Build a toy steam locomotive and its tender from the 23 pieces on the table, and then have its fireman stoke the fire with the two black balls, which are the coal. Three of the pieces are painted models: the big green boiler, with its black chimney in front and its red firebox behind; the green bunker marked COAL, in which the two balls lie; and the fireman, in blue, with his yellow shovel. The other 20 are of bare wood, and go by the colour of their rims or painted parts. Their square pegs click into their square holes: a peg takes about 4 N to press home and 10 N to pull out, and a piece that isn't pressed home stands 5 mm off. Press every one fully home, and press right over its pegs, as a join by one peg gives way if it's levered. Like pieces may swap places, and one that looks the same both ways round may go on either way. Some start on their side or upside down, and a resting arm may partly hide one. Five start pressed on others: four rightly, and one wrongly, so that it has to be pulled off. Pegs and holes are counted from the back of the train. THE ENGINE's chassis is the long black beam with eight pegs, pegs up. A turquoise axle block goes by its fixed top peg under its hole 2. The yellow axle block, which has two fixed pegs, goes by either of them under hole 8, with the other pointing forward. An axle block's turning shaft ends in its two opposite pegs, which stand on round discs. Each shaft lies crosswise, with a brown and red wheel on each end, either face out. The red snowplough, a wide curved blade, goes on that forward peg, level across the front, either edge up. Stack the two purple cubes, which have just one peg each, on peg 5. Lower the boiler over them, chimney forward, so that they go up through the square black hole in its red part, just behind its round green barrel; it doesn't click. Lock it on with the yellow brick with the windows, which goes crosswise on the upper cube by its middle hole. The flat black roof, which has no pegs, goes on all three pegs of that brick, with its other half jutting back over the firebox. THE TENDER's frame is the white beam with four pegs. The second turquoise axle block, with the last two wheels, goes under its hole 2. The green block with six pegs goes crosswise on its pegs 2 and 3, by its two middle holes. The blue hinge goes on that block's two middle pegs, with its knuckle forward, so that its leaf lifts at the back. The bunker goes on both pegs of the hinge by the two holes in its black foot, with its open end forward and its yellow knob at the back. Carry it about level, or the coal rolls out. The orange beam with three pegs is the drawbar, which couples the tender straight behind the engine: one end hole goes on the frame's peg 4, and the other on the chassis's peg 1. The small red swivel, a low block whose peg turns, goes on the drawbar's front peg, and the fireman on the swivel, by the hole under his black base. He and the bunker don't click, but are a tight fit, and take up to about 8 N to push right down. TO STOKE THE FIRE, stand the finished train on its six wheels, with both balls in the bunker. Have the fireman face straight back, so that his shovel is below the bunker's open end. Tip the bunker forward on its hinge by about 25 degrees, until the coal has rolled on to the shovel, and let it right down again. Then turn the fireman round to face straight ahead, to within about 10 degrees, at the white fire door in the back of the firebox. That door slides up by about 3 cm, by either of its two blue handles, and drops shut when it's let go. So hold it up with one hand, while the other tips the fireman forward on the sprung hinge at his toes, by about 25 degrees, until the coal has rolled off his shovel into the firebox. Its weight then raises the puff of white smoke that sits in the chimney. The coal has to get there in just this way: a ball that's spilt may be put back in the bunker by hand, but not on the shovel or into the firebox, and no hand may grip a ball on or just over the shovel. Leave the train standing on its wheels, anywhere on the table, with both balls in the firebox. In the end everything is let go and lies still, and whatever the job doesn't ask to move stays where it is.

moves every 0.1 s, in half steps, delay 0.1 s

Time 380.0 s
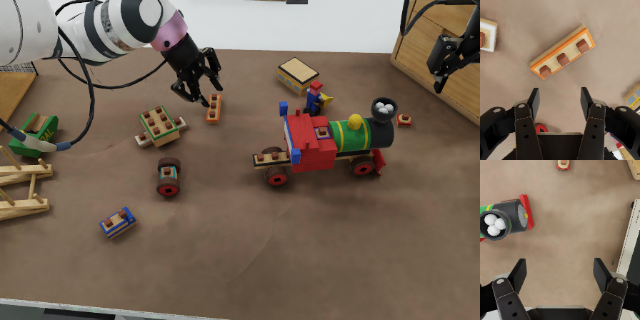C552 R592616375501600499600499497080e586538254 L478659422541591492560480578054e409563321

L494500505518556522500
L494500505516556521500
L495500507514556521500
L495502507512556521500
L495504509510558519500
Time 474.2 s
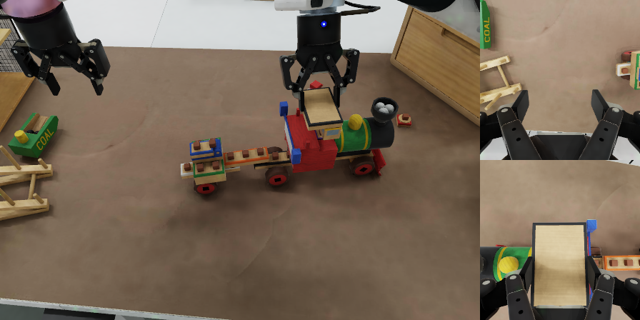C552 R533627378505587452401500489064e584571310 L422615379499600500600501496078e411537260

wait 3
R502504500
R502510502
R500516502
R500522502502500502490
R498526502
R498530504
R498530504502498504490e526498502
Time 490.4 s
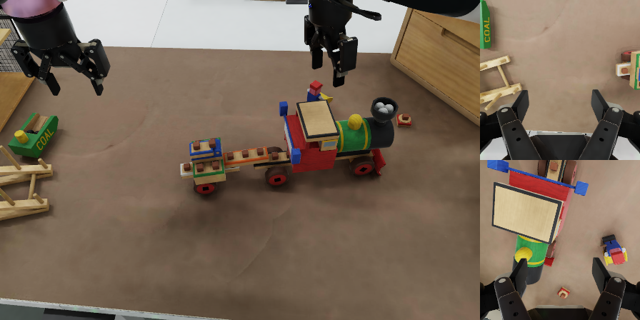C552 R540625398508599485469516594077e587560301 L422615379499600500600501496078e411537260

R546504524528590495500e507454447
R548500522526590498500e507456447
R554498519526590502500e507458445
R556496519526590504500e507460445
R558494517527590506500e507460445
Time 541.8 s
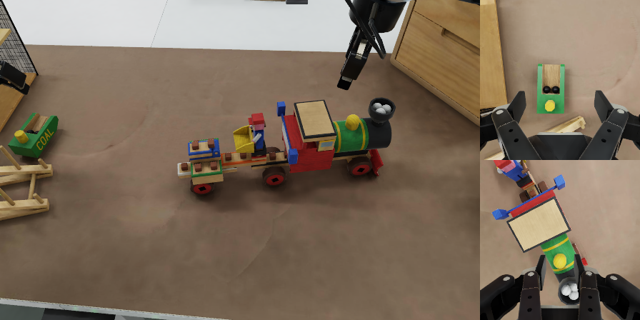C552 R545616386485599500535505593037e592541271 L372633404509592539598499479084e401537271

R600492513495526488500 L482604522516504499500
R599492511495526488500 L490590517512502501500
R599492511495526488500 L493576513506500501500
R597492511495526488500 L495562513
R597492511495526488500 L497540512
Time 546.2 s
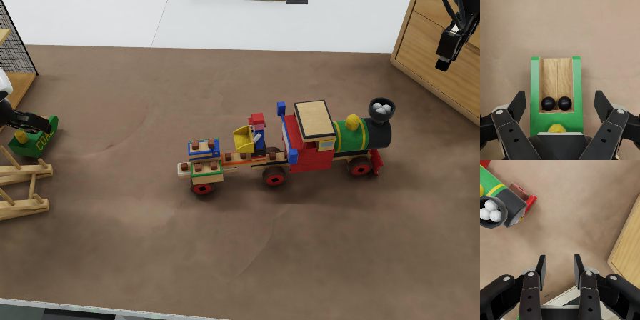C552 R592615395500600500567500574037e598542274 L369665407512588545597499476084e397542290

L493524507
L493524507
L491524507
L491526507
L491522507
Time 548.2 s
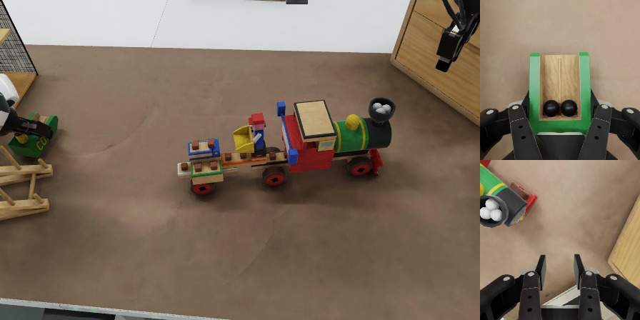C552 R592615395501600500567499574037e598542273 L368670408511588546597500477063e396544294

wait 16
L502458498
L502418498
L519380492500512500490
L536360481498524498490
L563364466496534496490
L582374454496538496490
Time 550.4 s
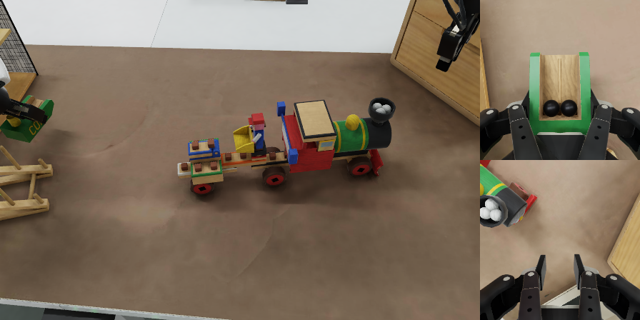C552 R592615395501600500567499574037e598542273 L371655409513588547595503469063e398541285

L602396448496538496490
L613414445496538498490
L610436448496534498490
L600452451496532500490
L588462456496528500490
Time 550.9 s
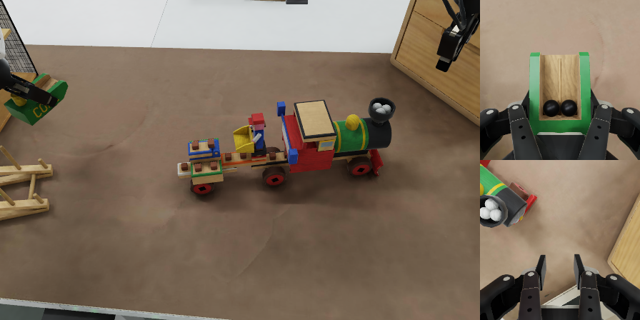C552 R592615395501600500567499574037e598542273 L390636402524587543586501449063e403537268

L584468458496528502490
L585472462496528502490
L585472462496528502490
L587474462496526500490
L587476462496526500490
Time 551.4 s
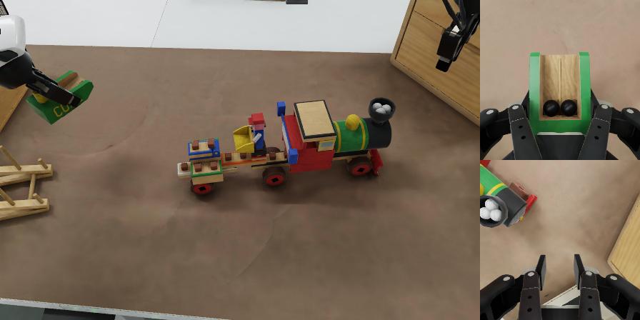C552 R592615395501600500567499574037e598542273 L408630396530588538577501436063e406537259

L585478462498526500490
L587482464498526502490
L587482464498526500490
L589484466498526500490
L589486466498526500490
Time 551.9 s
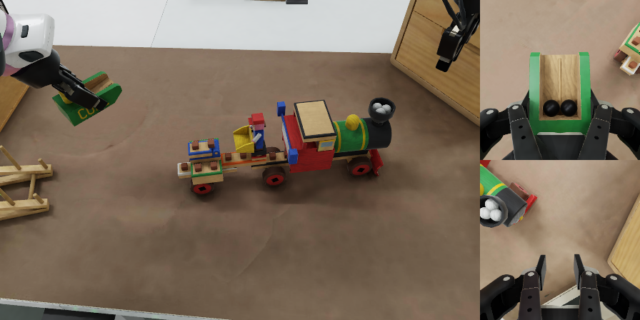C552 R592615395501600500567499574037e598542273 L425627390534588533567502426063e407537254

L591486465498526500490
L591488465498526498490
L593490467498528498490
L595490467498528496490
L596492469498528496490
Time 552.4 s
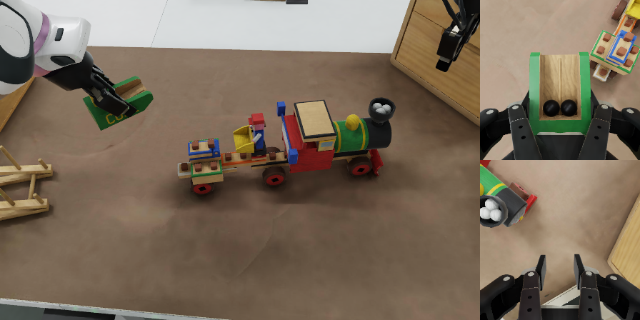C552 R592615395501600500567499574037e598542273 L442626384537589528555503416063e408537251

L596494469498528496490
L598494471498530496490
L598494471498530496490
L600498475498534496490
L600502477496538496490
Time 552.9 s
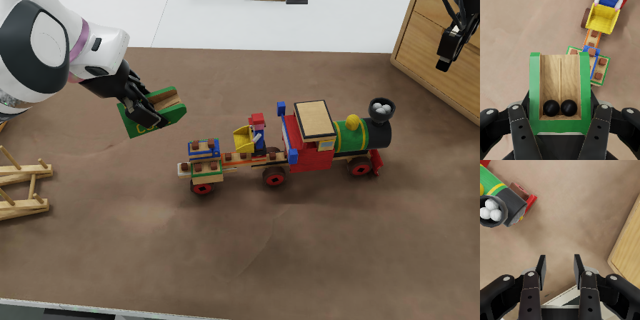C552 R592615395501600500567499574037e598542273 L459626377541589522540504409063e408538250

L593504483495536494490
L581512490495538494490
L568518498495536494490
L558520503493534495490
L547514506493526495490
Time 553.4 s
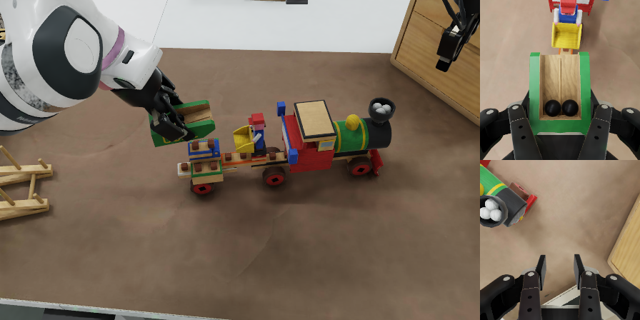C552 R592615395501600500567499574037e598542273 L472629371544589513521504402063e409537253

L535514511493518495490
L527514514495512494490
L521514512495508494490
L519514512495506494490
L517514514497504494490
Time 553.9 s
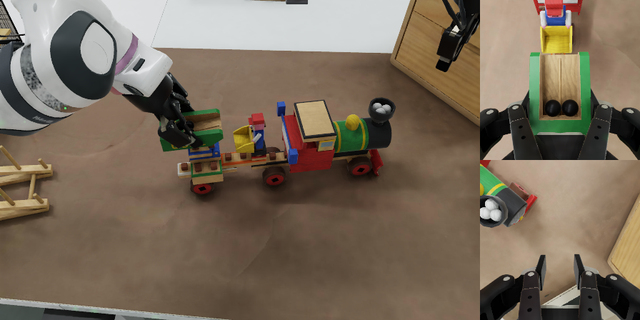C552 R592615395501600500567499574037e598542273 L476633370545589508513503401063e409537258

L515514515
L516514517
L514510517
L514506517
L512504517
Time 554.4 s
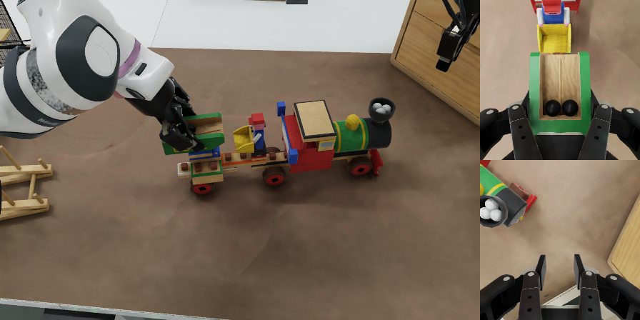C552 R592615395501600500567499574037e598542273 L476635370546589507512501401063e410537260

L511502515
L511500515
L509500513
L507498509
L505496508
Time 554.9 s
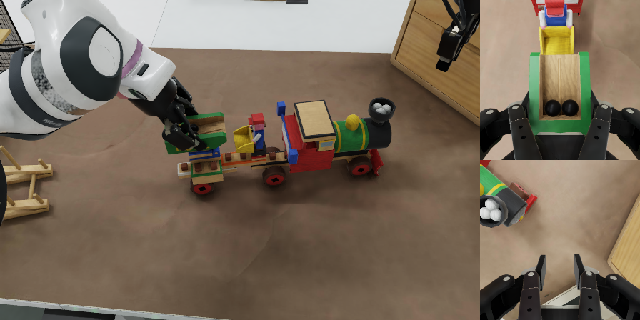C552 R592615395501600500567499574037e598542273 L477636372547588507511502401063e410537261

L502496504
L500498500
hold
L498500496
L498500496
L498500496
L498500496
L498500496
L498500496
L498500496
L498504498
L498506502502500502490
L498506502
L498506502
L498506502
L498506502
L498506502
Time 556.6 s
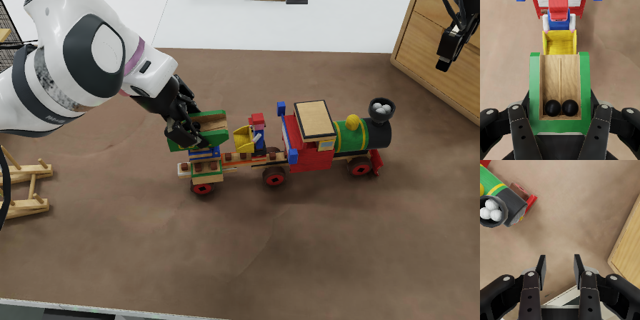C552 R592615395500600500567499574037e598542273 L478636373547588507511502401063e410537262

L498506502
L498504502
hold
hold
hold
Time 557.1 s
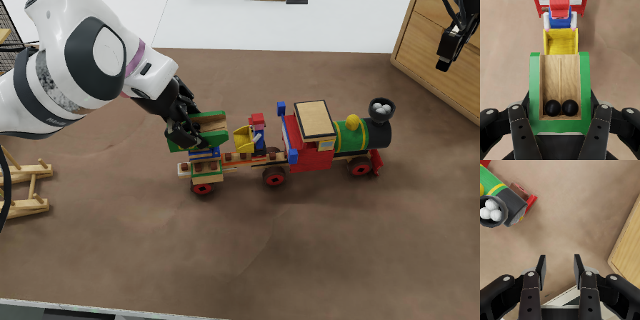C552 R592615395500600500567500574037e598542273 L478637373547588508511503401063e410537263

hold
hold
L500500498
hold
hold
L500502498
hold
L500502500
L500504500
L500504500
L500504500
L500504500
hold
L500504500
hold
L500504500
L500504500
L500504502
L500504502
L500504502
L500504502
L500504502
L500504502
L500504502
L500504500
L500504500
L500504500
L500504500
L500504500
L500504500
L500500502
L500496502
L500496502
L500496502
L500498502
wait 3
L500500502
L500502502
L500502502
L500504502
L500506502
L500506502
L500508502
L500508502
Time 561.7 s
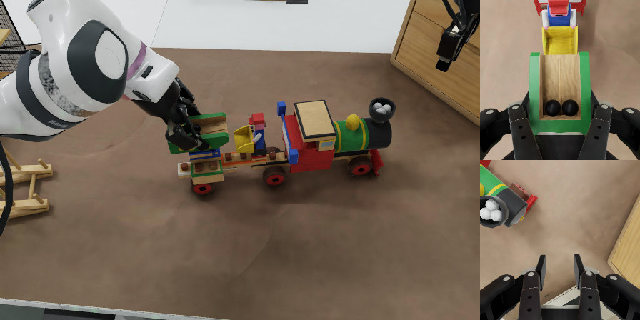C552 R592615395500600500567500574037e598542273 L478638373547588508511503401063e410537263

L500508502
L500508502
L500508502
L500508502
L500508502
L500508502
L500508502
L500508502
L500508502
L500508502
L500508502
L500508502
L500508502
L498512500
L496516498
L494520499498502502490
L494524499
L492528499498502504490
L492530499
L490530499
L490528499
L496512500
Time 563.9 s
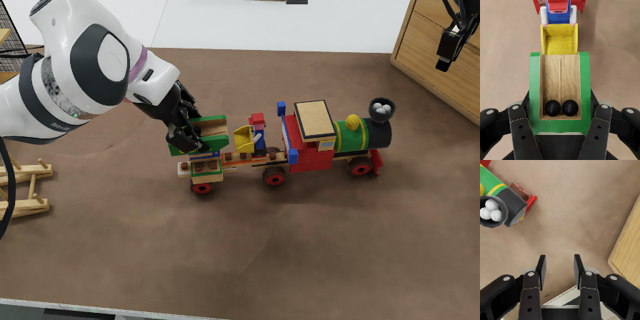C552 R592615395500600500567500574037e598542273 L478640373547588507511503401063e410537264

L498500498500500500490
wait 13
L496506498
L494512499
L492522497500500504490
L488532497501500506490
L486542497499500508490
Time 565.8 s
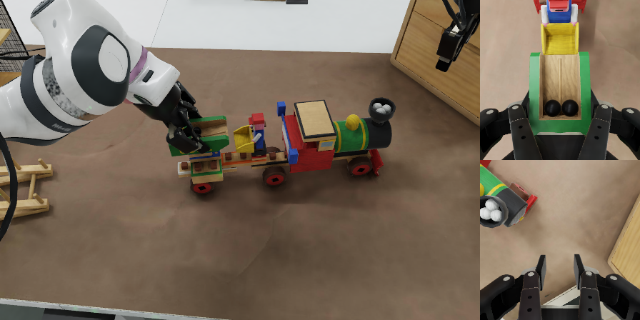C552 R592615395500600500567500574037e598542273 L478640373547588507511503401063e411537264

L484552495499500510490
L484552495499500510490
L484552495499500510490
L482552496499500510490
L482552496499500510490
L482552496499500510490
L490534497499500506490
L496514498500500502490
L496514498
L496514498
L496514498
L496514498
L496514498
L496514498
L496514498
L496514498
L496514498
L496514498
L496514498
L496514498
L496514498
L498506498
L500498498
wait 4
L500498498500500500514
L500498498500500500514
L500498498500500500514
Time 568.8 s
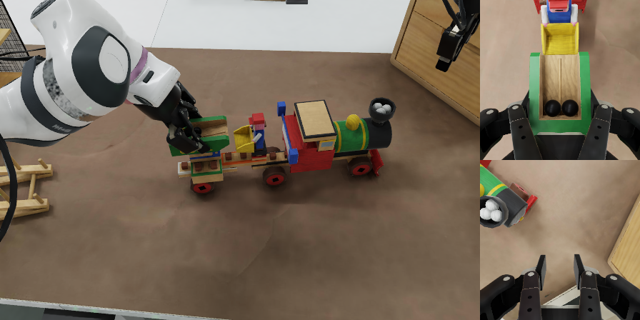C552 R592615395500600500567500574037e598542273 L478640373547588508511503401066e411537264

L500498498500500500508
L504494496
L504494496
L504494496
L504494496
L504494496
L504494496
L504494496
L502494496
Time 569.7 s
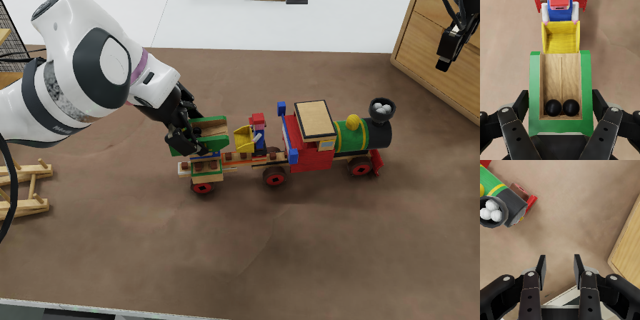C552 R592615395500600500567500574037e598542273 L478641373547588508511504401077e411537264

L500494498
L500494498
L500496498
hold
hold
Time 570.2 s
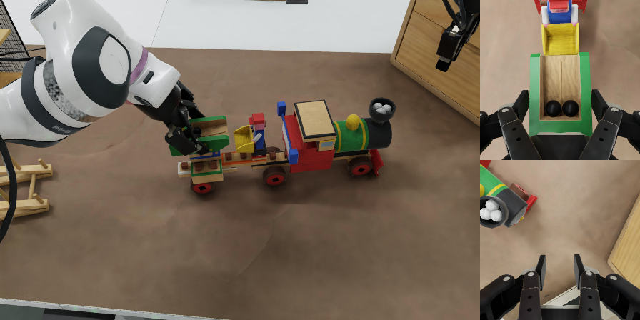C552 R592615395500600500567500574037e598542273 L478640373547588509510504401077e410537264

hold
hold
hold
hold
hold
hold
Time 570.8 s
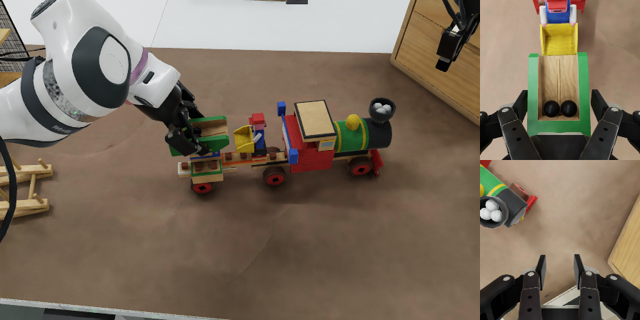C552 R592615395500600500567500574037e598542273 L478640373547588508510504401077e410537264

L498462500
L498424500
L498398502498496502500
L492390503498494504500
L488420501491482509500
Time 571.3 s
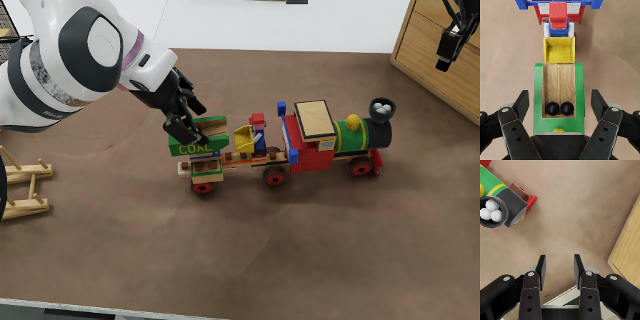C552 R592615395500600500567500574037e598542273 L479630373548587507512502401077e410537261

L486452501485472511500
L486480503479464514466
L488494505479460516466
L489498507479458516468
L489496507479458516484
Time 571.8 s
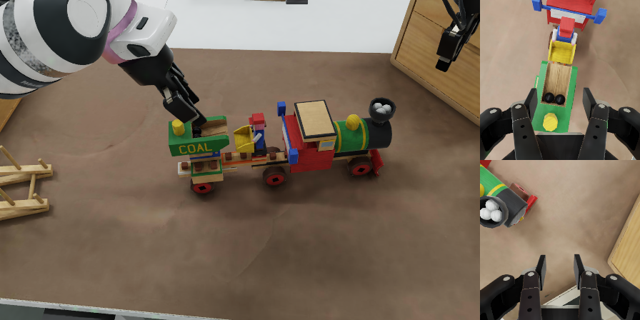C552 R592615395500600500567500574037e598542273 L477620372543590507531493405051e409537256

L487496507479458516500
L485496509482456518500
L485496509482456518500
L485498509484456518500
L487498509483456516500
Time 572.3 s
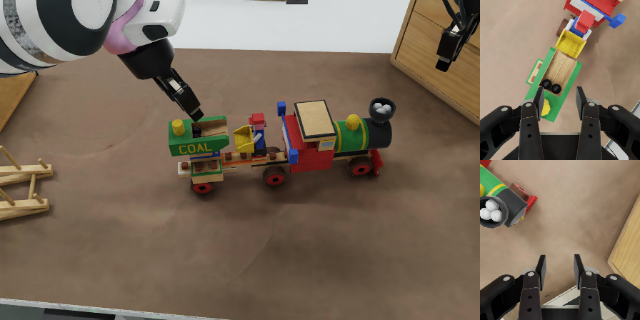C552 R592615395500600500567500574037e598542273 L474619371533594506557485419043e410537256

L487498511485456515500
L487500511485456515500
L487500511485456515500
L487502513488456517500
L487502513488456517500
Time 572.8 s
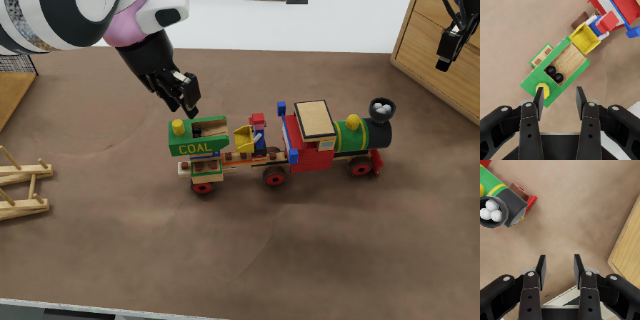C552 R592615395500600500567500574037e598542273 L471618370524597504579483441043e411537256

L489504515490456517500
L491504515489454515500
L493504515491454515500
L493506515491456515500
L495506514492456517500
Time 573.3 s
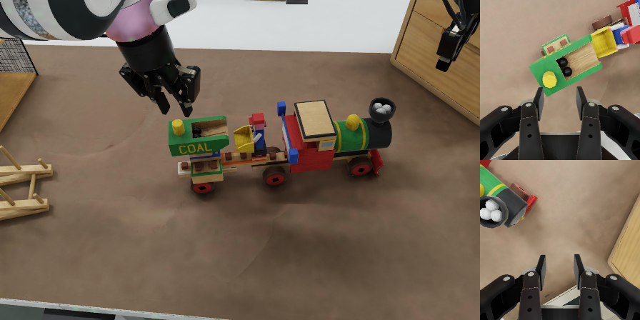C552 R592615395500600500567500574037e598542273 L468617369514599503594488469043e413537257

L495506516494456517500
L498506518494456517500
L500508518495456516500
L504512518497466512500
L506518518499476510500
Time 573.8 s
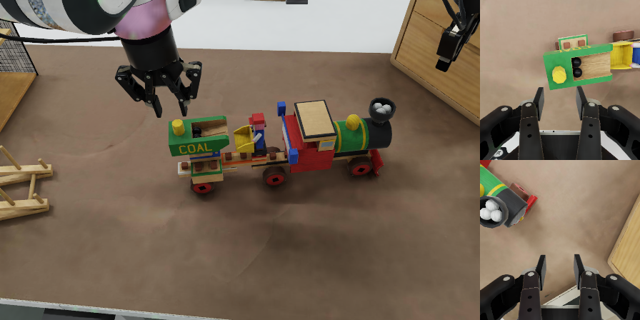C552 R592615395500600500567500574037e598542273 L466618369504600501600496499043e414537259

L506522518499484506500
L506522518499488506500
L506518518500494504500
L508512517
L507508515
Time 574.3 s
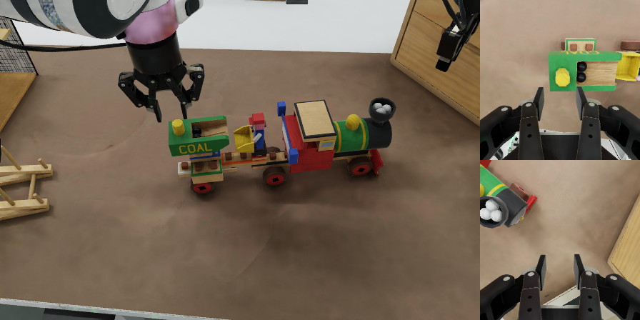C552 R592615395500600500567500574037e598542273 L465620369500600500599500511043e414537261

L508506517
L508506517
L508506517
L509506515
L509504513
